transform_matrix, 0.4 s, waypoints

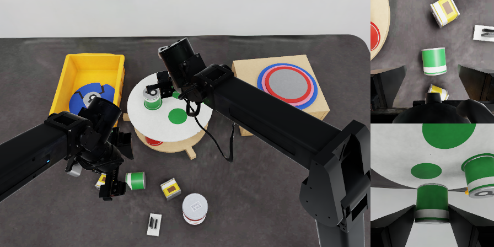R 479 17 161, 68 21 -71, -26 97 4, 43. L 264 134 72, 2 -31 -95, -100 1 -2, 76. Camera 6 -3 734, 51 0 -86, -1 -100 -1
right matrix: -0.690 -0.255 0.677 0.479 -0.152 0.966 0.209 0.017 -0.708 0.041 -0.705 0.161; gripper: 0.043
left matrix: -0.020 -1.000 0.016 0.264 -0.952 0.015 -0.307 0.134 0.307 -0.021 -0.952 0.072; gripper: 0.076

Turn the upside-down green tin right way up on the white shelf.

right matrix: -0.691 -0.250 0.678 0.483 -0.175 0.968 0.179 0.015 -0.702 0.005 -0.713 0.141; gripper: 0.000
left matrix: 0.004 -1.000 -0.001 0.262 -0.952 -0.003 -0.306 0.134 0.306 0.002 -0.952 0.072
